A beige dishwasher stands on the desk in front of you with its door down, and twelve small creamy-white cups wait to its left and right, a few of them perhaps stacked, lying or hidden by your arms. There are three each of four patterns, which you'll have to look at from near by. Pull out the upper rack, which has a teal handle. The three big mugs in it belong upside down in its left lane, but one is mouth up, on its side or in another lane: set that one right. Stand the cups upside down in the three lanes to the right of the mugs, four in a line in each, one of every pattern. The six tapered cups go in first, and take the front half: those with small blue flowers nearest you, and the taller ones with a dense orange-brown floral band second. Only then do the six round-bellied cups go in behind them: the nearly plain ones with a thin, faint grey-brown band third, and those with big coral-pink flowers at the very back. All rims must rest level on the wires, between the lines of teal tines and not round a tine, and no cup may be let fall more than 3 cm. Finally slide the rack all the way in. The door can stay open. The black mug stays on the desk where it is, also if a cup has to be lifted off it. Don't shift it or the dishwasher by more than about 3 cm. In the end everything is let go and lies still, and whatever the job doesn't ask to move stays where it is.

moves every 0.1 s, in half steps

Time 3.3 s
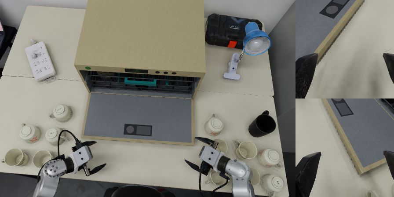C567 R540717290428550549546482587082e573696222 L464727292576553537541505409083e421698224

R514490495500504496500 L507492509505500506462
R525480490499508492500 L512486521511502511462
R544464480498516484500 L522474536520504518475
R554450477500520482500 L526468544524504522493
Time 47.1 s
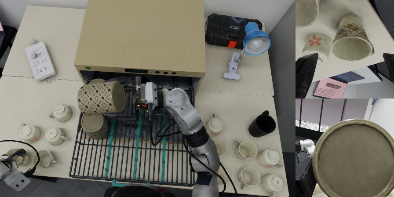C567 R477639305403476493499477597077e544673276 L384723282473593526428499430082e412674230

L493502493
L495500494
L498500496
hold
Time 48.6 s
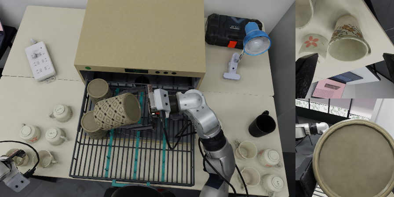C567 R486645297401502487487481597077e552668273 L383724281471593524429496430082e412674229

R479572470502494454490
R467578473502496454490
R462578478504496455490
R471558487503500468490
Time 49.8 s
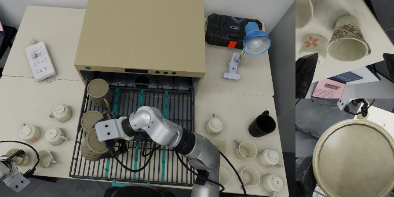C567 R466673284421557477466491594077e539662276 L383724281471593524429496430082e412674229

R468550501503504472490
R472546505505504471490
R479540508505506473490
R474538500505502473490
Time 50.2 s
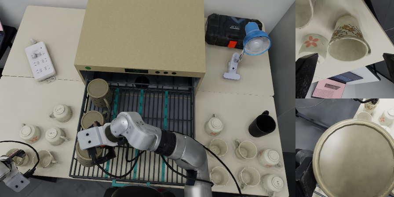C567 R460680281432569477463495593077e530659277 L383724281471593524429496430082e412674229

R487528507504504482490
R491524511502506484490
R493520511503506486490
R491518507503504486490
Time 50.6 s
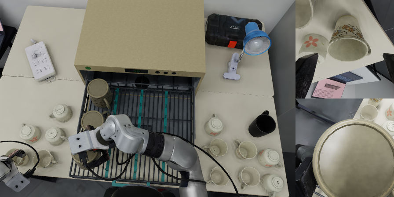C567 R456684279439575477462498592077e524657276 L383724281471593524429496430082e412674229

R495516511505504487490
R495516513505504487490
R499510514503506492490
R499510512503506492490
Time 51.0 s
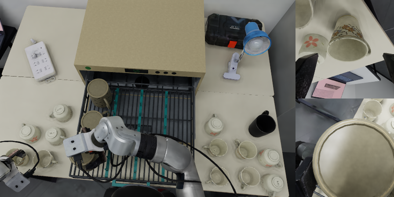C567 R455686279443579477461499592077e520656275 L383724281471593524429496430082e412674229

R499510512503504490490
R499510510503504490490
R501506514503506494490
R504504518504506498490
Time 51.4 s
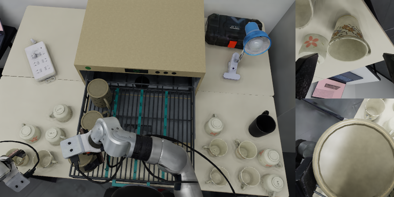C567 R454687278446581476460501592077e518656274 L383724281471593524429496430082e412674229

R504502516504506498490
R504502516504506498490
R506500516504506498490
R506502516504506498490
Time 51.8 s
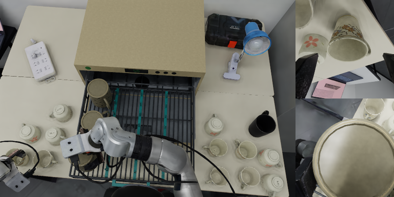C567 R454687279447582478461500592077e518656274 L383724281471593524429496430082e412674229

R503500514
R503500510
R503500506
hold
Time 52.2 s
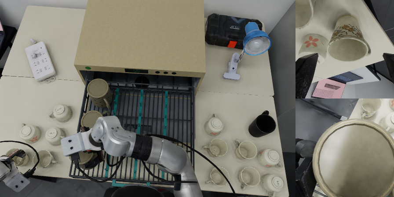C567 R454687280447582479463499593077e518656274 L383724281471593524429496430082e412674230

hold
R500518500 L497512506502490502500
R500536500498500502490 L493526515502480504500
R500548500 L490538517502482502500
R498546498 L491540515500488500500
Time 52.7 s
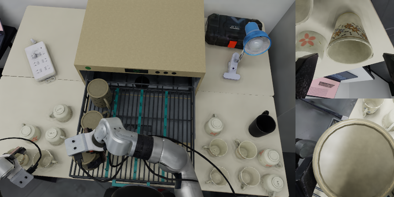C567 R455693280447582478464501593077e519660275 L382727284468592524435497424082e412676231

R496538498 L486538505498492500500
R495528494 L490530501498494500500
R495522494 L492524501
R495520494 L494520503
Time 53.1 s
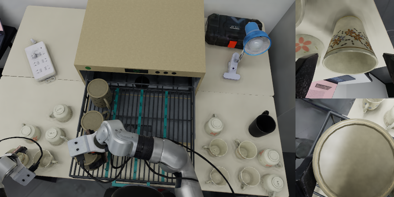C567 R455698281447582479464501593077e519663275 L381732285467592523437496423082e412678233

R495520494 L492518503
R495518492 L492518503
R495512492 L494512501
R495512492 L496514500
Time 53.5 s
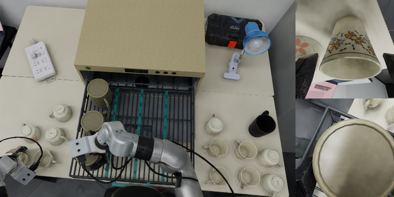C567 R455701281447582479465501594077e520665276 L380734285467592522437496422082e412679234

R493514493 L496514500
R493512493 L496512502
R495510492 L496508500
R497508494500498500514 L498506500500500500467
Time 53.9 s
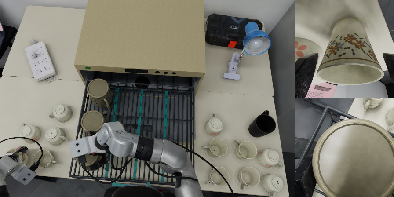C567 R455702281446582479464500593077e520666276 L379736286467592522437496422077e413679235

R497508494500498500506 L500504500500500500467
R497508494500498500505 L500502502500500500479
R497508492 L500502500500500500485
R499504494 L500502500500500500485
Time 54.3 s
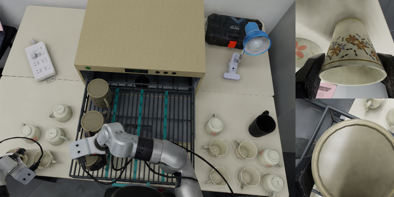C567 R455703280446582479463500593081e520666276 L379736286467592522437496422065e413679235

L500502500500500500485
hold
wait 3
R500490500 L500490500
R500478500 L500478500
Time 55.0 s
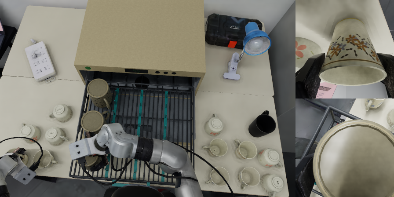C567 R455702280446582479463499593081e520666276 L379736285467592522437496423065e413679234

R502454502 L504456500502500498490
R502436502 L509434505508500495490
R507424505491502509500 L528416515517502486490
R509422505485504515500 L544408522526504475490
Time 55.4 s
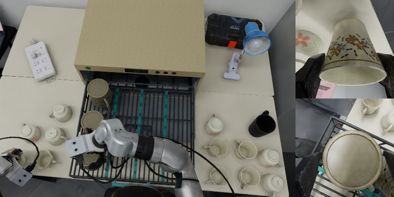C567 R455692281445581479463498593081e520661275 L381728284471593523438500422065e412675233

R513422511478506526488 L559404527531506467490
R513424511475506535488 L565400530535508465490
R517428514472506539492 L571404529535508463490
R519430514472504541500 L573410527532508461490
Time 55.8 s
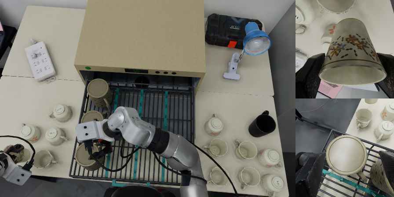C567 R459681285430566473468505595070e527662277 L391714287490592537439523425065e412672229

R522430516474502541500 L575416529532508459490
R524430520474504541500 L577420527532508459490
R524430522474504541500 L577424527532508459490
R526432522474504541500 L577426525530508457490
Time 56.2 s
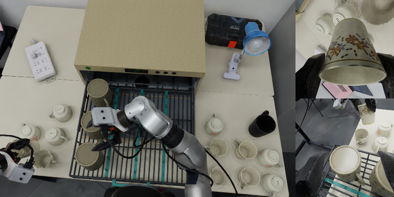C567 R463671289416543468470513595069e532665277 L404704291512586550445547432065e412672227

R528432523474504541500 L577428523528506457490
R531432525474504541500 L576430521528506457490
R531432525474504543500 L576432519528506457490
R531432525476504542500 L574432517528506457490
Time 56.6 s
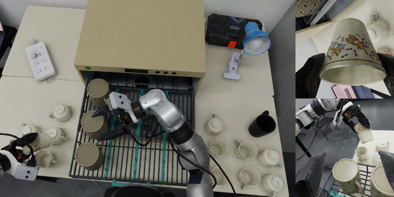C567 R468662295407518467471521593069e535668277 L417694294532573560457568440065e412673224

R528436521478504538500 L574434515528504457490
R526440518479502534500 L574434513528504455490
R519454512485500528500 L571434511526504457490
R515464507490500521500 L571434511526506457490
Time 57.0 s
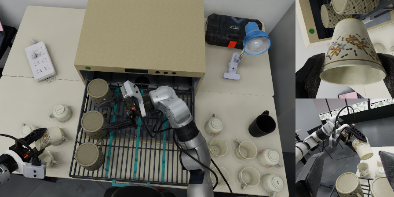C567 R472654299405498470470526592069e536670277 L430685297548555568474583451065e413676221

R506476499495498513500 L569434509526504457490
R501484494499496506500 L569434507526504455490
R499490494 L567438504524504456490
R499490492 L566438502524504456490
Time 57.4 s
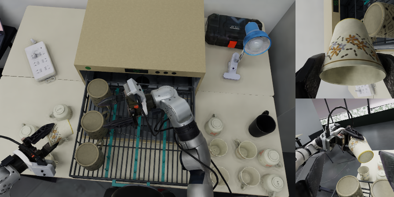C567 R473653299405494470470527592069e537670277 L442675299560531574496593464065e414680219

R497490490 L564438500522504456490
R497490492 L564438500522504456490
R497492492 L558440498520504460490
R497496494 L550446495519502464490
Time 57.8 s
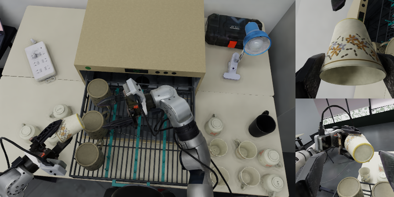C567 R473652299405494469468526591069e536669277 L452664299565508575517595476065e415683218

L540456494515502470490
L532462495512502475490
L524468496510502479490
L518472496508500481490
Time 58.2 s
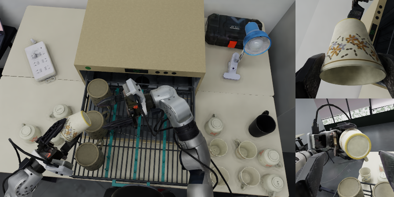C567 R473652299405494469468526591069e536669277 L458658299566494575530594482065e415684219

L516478496507500485490
Re510494499 L514480497507500487490
Re510494499 L508484497505502489490
L508484495505502489490
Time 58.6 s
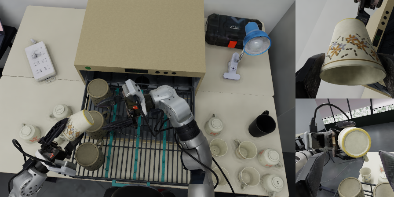C567 R473652298406494468467525591069e537668277 L460655299565488575535592485065e415684219

R502502504 L510484495503502490490
R503502506 L510482495505500489490
R503502506 L506486497503500492490
R502502504 L504492498
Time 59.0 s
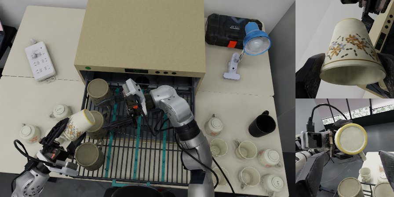C567 R473652298405494468468526591069e537668277 L461654299564484575539591486065e415685219

L502494498
L502494498
L500494498
L500494498
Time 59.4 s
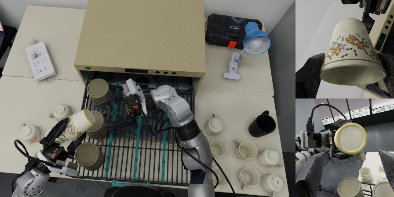C567 R473652299405494468468526591069e537668277 L461654299564484575539591486065e415685219

L500494498
L500496498
hold
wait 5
R485496493
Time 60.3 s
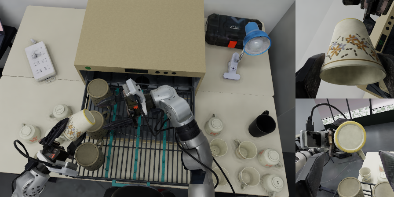C567 R473652298405494469468526591069e537668277 L461653298564483574540591487065e415685219

R469494489498498500500
R458494484
R458492484
R465492487500498500500
